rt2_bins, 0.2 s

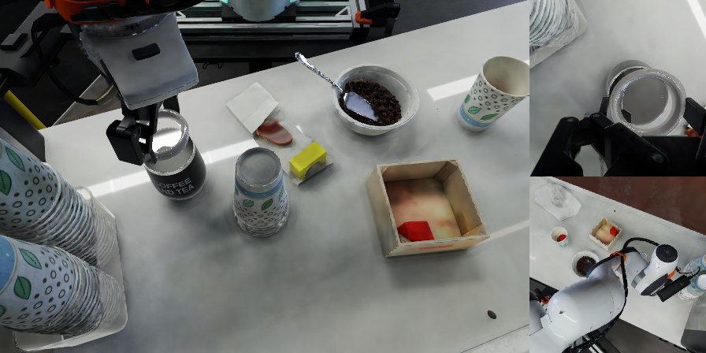R 480 -128 147, -2 -12 -99, -97 25 -1, 77. Camera 745 21 532, -46 -1 -89, 0 100 -2

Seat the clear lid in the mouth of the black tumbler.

0 128 129 124 128 128 128 76
